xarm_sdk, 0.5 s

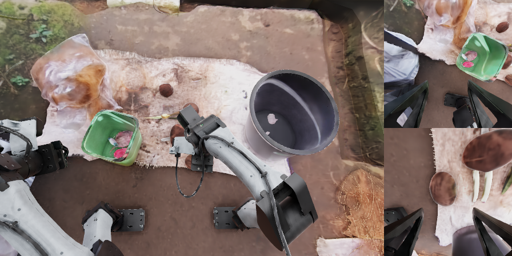R 205 -81 94, 0 -1 -100, 100 -10 0, 89. L 173 331 266, 44 9 -89, 21 -98 1, 73. Camera 22 -28 850, 35 -3 -94, -2 -100 2
right.set_servo_cartesian([205.2, -81.5, 94.5, -179.9, 0.6, 84.4])
right.set_gripper_position(773)
left.set_servo_cartesian([172.7, 331.3, 266.2, 179.6, -26.7, 12.5])
left.set_gripper_position(635)

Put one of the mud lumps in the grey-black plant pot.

right.set_servo_cartesian([199.8, -71.1, 22.7, -180.0, 0.8, 87.3])
right.set_gripper_position(782)
left.set_servo_cartesian([172.7, 331.2, 266.1, 179.6, -26.8, 12.4])
left.set_gripper_position(628)
